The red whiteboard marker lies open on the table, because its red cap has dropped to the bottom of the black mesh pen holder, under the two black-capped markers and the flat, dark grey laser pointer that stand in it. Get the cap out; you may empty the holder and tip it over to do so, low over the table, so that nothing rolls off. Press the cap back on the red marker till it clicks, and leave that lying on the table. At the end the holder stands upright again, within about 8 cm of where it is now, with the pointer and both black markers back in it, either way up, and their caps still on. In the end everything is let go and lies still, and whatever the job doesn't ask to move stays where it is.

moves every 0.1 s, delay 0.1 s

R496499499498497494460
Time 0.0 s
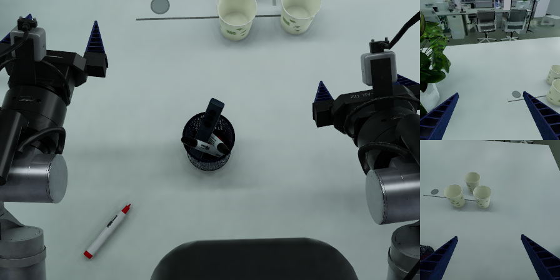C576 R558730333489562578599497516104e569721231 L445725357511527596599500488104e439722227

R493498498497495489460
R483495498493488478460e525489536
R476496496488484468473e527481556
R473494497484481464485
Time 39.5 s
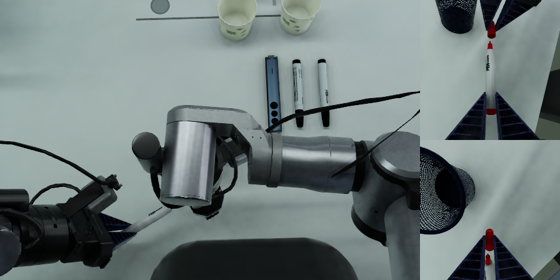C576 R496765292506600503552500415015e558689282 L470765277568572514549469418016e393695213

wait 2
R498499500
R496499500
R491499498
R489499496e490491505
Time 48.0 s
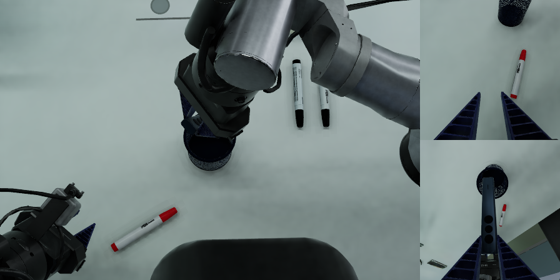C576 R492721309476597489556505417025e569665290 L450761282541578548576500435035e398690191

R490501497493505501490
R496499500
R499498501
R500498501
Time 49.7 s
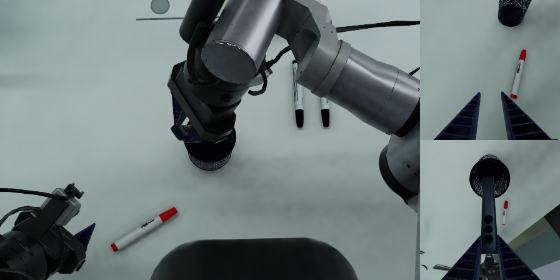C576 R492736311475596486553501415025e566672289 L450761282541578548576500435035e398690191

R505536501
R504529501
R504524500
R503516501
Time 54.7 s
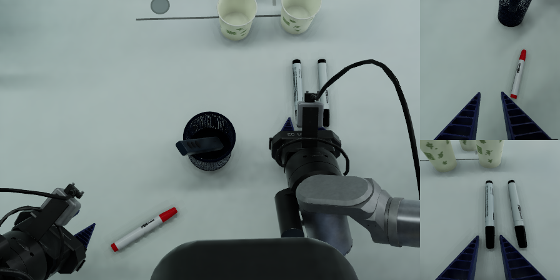C576 R544782331499564577600500502021e595695264 L450761282541578548576500435035e398690191

R501501499500500500480
R501500499500500500486
R501500499500500500486
R501501499500500500486
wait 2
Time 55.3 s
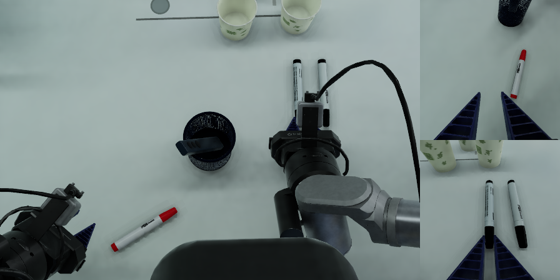C576 R544782331499564577600500501016e596695264 L450761282541578548576500435035e398690191

hold
R500494499
R500488499
R494472500495502505490
R489458500491504510490
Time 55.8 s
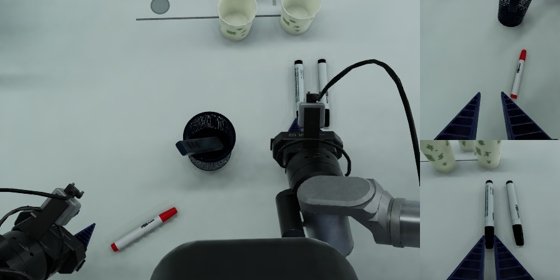C576 R544778329499568573600502500016e598690265 L450761282541578548576500435035e398690191

R481444503487506517490
R476443499482509522490
R472438502482510521490e510465511
R470440500482510519490e503472510
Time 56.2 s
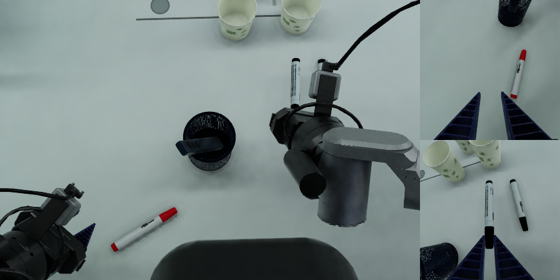C576 R536757327487584553595526482016e603676270 L450761282541578548576500435035e398690191

R469442500481511517490
R470444500480511515490
R466446500478513515490
R463450498475515514490
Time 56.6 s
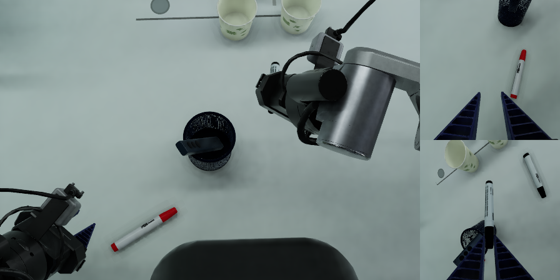C576 R523735324473593527582536456016e599667277 L450761282541578548576500435035e398690191

R458459496472516512490e461499526
R454466495469517511490e454503526
R452482493467517508490
R453494494468517505490
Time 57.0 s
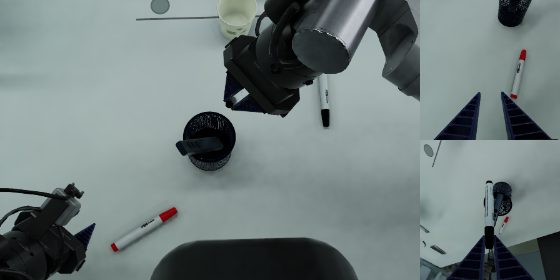C576 R504722320462592492563519424016e583666286 L450761282541578548576500435035e398690191

R466503494476512503490
R479505497485507502490
R491503500493504500490
R497500500
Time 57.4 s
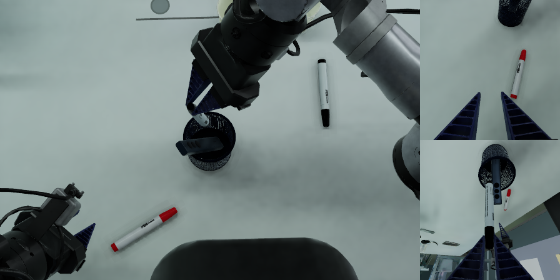C576 R494724317457587474552500415016e569668290 L450761282541578548576500435035e398690191

hold
hold
hold
R499501499500496500490
R499502498500493500490
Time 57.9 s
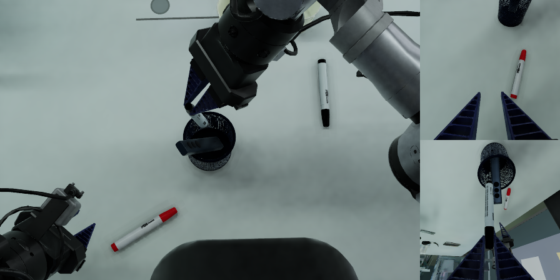C576 R494724317458587473554500416016e567668290 L450761282541578548576500435035e398690191

R499511498500492500490
R500520499500490500490
R501533501499494500490
R501540503
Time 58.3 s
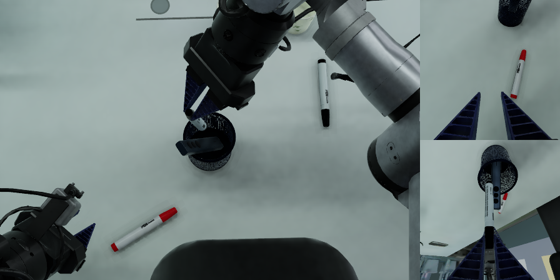C576 R494731317461587468564501423016e561670290 L450761282541578548576500435035e398690191

R502542503
R501539502
R501531502
R502526502
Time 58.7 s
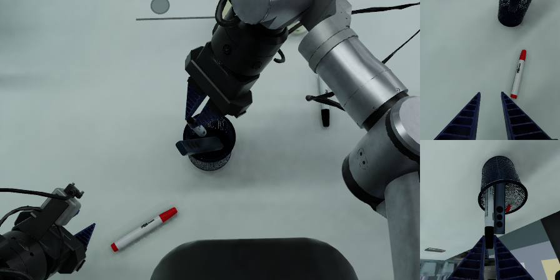C576 R494747318461586468564500423016e554674289 L450761282541578548576500435035e398690191

R501517502
R500510501
R500504502501500500518
R500502501501500500518
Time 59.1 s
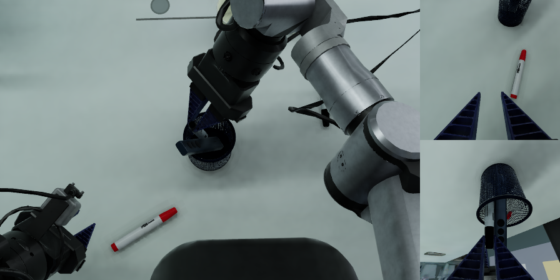C576 R495752318461586468563500423018e550675288 L450761282541578548576500435035e398690191

R500500500500500500514
R500501500
hold
hold
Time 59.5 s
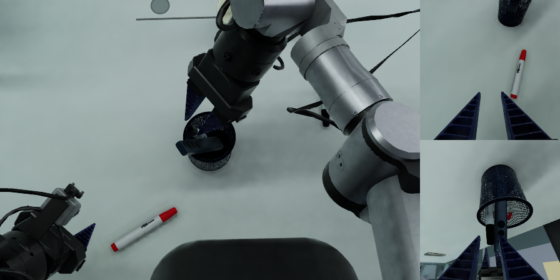C576 R495752319461587468563500423032e549675288 L450761282541578548576500435035e398690191

hold
hold
hold
R502494502
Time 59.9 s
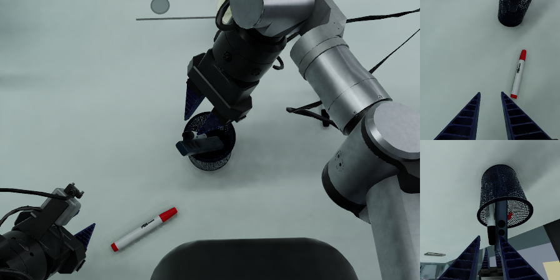C576 R495752319461587468563500423032e551675288 L450761282541578548576500435035e398690191

R505488504
R516484508506498500500
R524484509511496500500
R533500505520491498500
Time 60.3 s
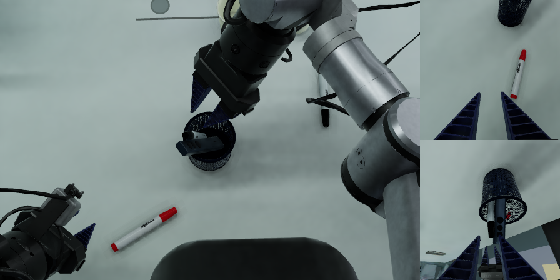C576 R501746322462589474565505424032e561675288 L450761282541578548576500435035e398690191

R522507500517491498500
R529514495521489498500
R541520499531486495500
R551526495534483491500
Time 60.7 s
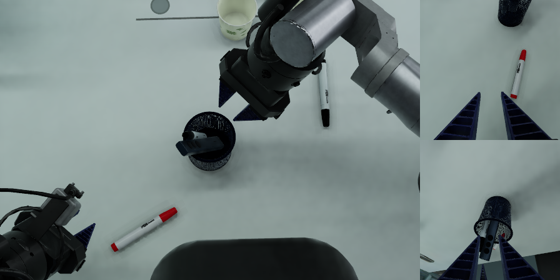C576 R516752325470595504576527441032e584676282 L450761282541578548576500435035e398690191

R545525492533481488500
R546525492533482486500e542510461
R545526491531483483500e533516460
R545526490528486482500
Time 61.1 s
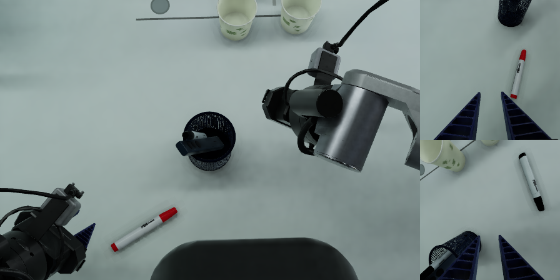C576 R537761326484587547593529479032e603679268 L450761282541578548576500435035e398690191

R525516491515491489500
R527518491514493487500
R538518501524491480500
R535524489517493483500
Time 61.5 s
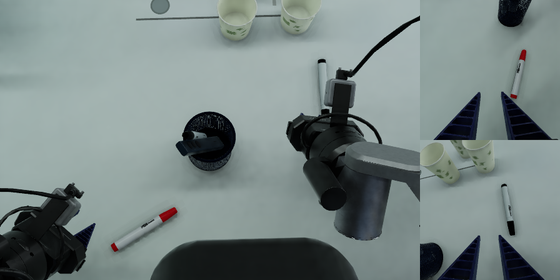C576 R551767327494570571600510499032e609684258 L450761282541578548576500435035e398690191

R522517491510496489500e501517477
R511508497504498494500
R504505498
hold
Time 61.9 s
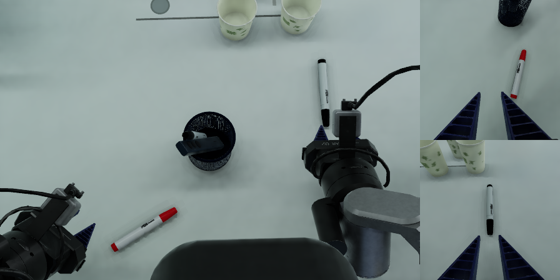C576 R557771324498564576600500503032e610690251 L450761282541578548576500435035e398690191

hold
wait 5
R499503502
R499507504
R499514509500501500500
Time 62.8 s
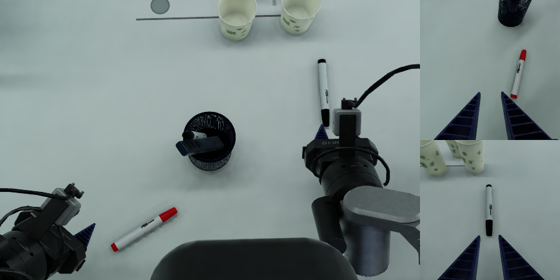C576 R557773325498565576600500503032e609691251 L450761282541578548576500435035e398690191

R499519512
R500518512
R502517510
R501512506
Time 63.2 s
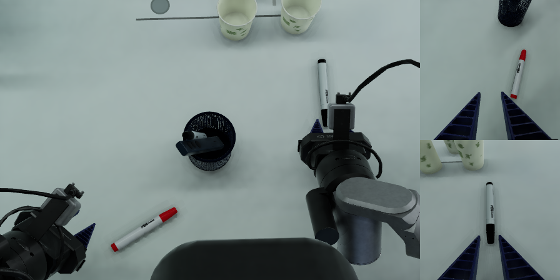C576 R556780330499564577600500502032e605694253 L450761282541578548576500435035e398690191

R501508503
R500504502500500500469
R500501500500500500469
R500500499500500500482
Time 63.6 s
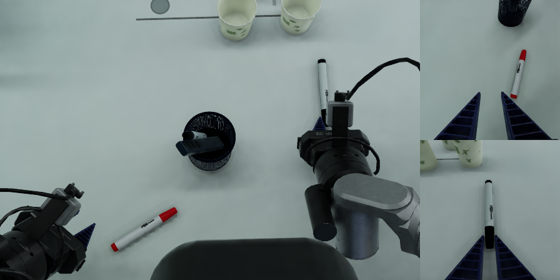C576 R556782331499564577600500502016e604695253 L450761282541578548576500435035e398690191

R500500499500500500486
R500500499500500500486
R500500499500500500486
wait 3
R500494500
R500488500
R494471499495502506490
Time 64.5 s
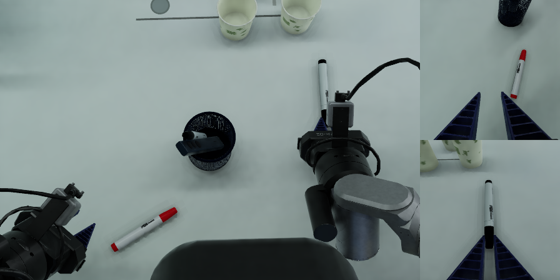C576 R556780331499565576600499502016e606692254 L450761282541578548576500435035e398690191

R488456498490505512490
R478442500486507518490
R471441495481509522490
R468438497481510521490e507465516
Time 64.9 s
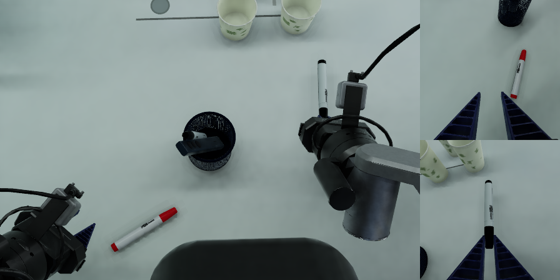C576 R550761326490581558597522487016e610680259 L450761282541578548576500435035e398690191

R468440496481510519490e500473515
R465442494481511517490
R466443495480512515490
R460449492477513514490
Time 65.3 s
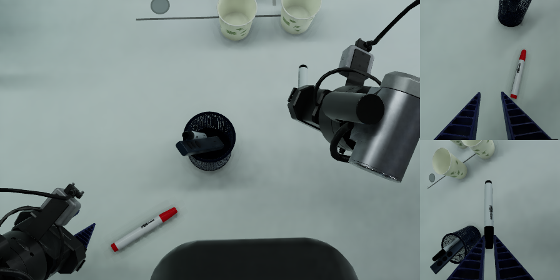C576 R536739321476591533585536461016e608669268 L450761282541578548576500435035e398690191

R458452492475514513490
R452461488473515512490
R449469487470517510490e457507530
R447485485468516508490e451514528
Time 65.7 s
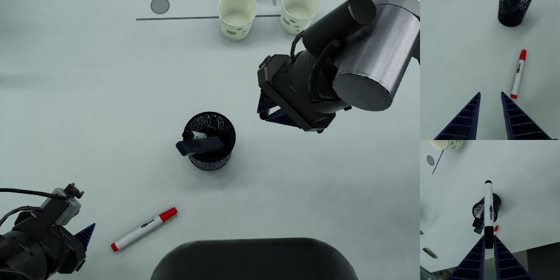C576 R517723314465594500567525430016e595667279 L450761282541578548576500435035e398690191

R446495485468516506490
R462503489477511503490
R476506494486506501490
R490504497494503500490
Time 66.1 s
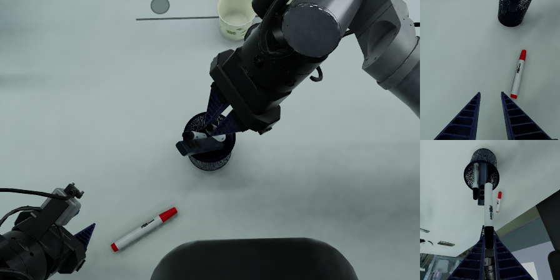C576 R500723309458587475553501415016e581672286 L450761282541578548576500435035e398690191

R496500499
hold
hold
hold
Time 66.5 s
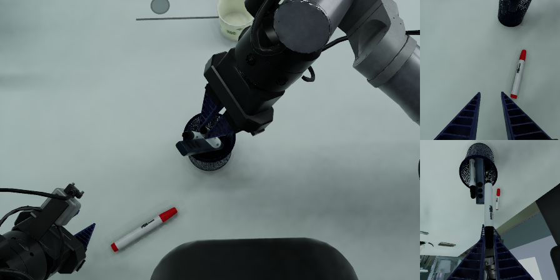C576 R499724308458587474553500415016e579673286 L450761282541578548576500435035e398690191

hold
R500505501
R501510501
R503528500
R503541499
R504547497
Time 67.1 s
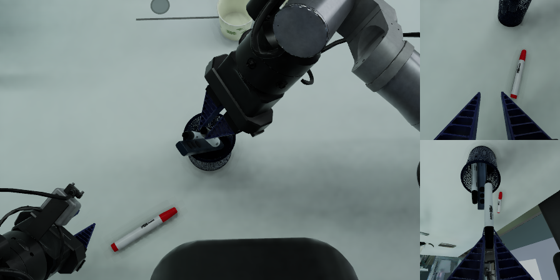C576 R500733309458587475553501415016e579676285 L450761282541578548576500435035e398690191

R504545498
R504539498
R504532498
R502520499
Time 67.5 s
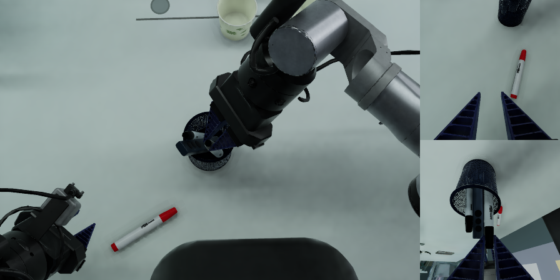C576 R501749309458587474553501415016e578682282 L450761282541578548576500435035e398690191

R501513498
R500506499499501501518
R501503499499500500518
R500501499500500500515
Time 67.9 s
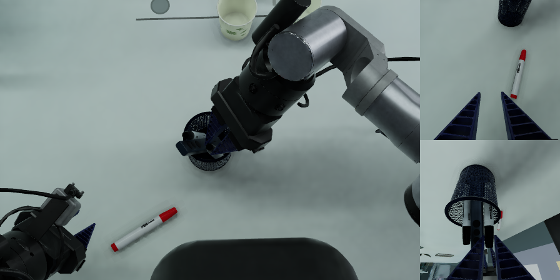C576 R502752309457587474552500415030e577684282 L450761282541578548576500435035e398690191

hold
hold
hold
hold
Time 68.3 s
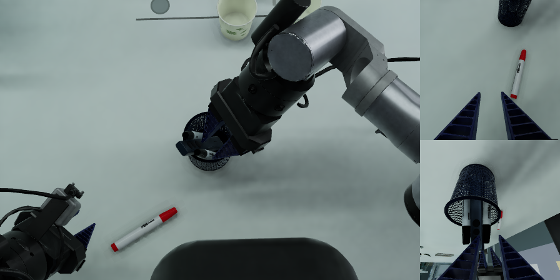C576 R501752308457587474552500415032e577684282 L450761282541578548576500435035e398690191

hold
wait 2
R503495502
R505489503
R514479509502500497500
